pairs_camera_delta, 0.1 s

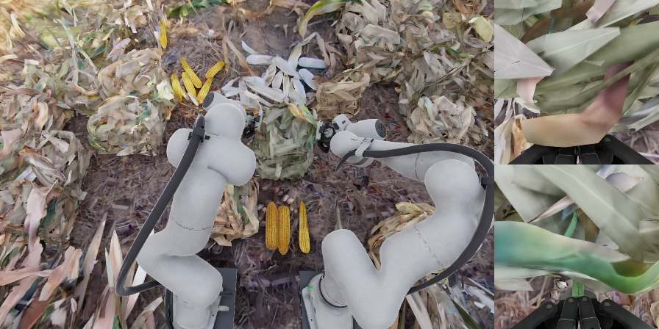R 320 -110 1295, -48 6 87, 16 -98 15, 0. L 45 -160 1314, 57 25 79, -18 97 -18, 1. Camera 1245, -1 -53 -85

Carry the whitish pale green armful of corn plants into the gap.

R: position x=-27 y=-9 z=+14 rotation rx=+0.2 ry=+0.2 rz=-0.2 grip=+1 | L: position x=+27 y=+4 z=+1 rotation rx=+1.4 ry=+1.1 rz=-1.2 grip=-1
